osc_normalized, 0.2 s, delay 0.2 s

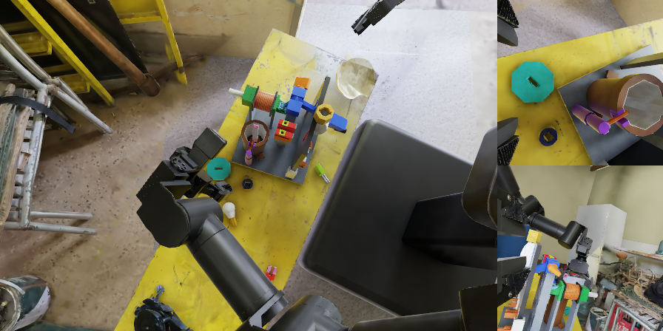R 287 -222 257, 32 95 -1, 27 -10 -96, 25. L 465 162 48, -12 -37 -92, -95 30 0, 82. Camera 314 268 913, 9 -18 -98, -90 -44 0

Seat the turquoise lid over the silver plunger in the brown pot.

[0.000, 0.000, 0.000, 0.000, 0.000, 0.000, 0.36, -0.010, -0.018, -0.048, 0.000, 0.000, 0.000, -1.00]
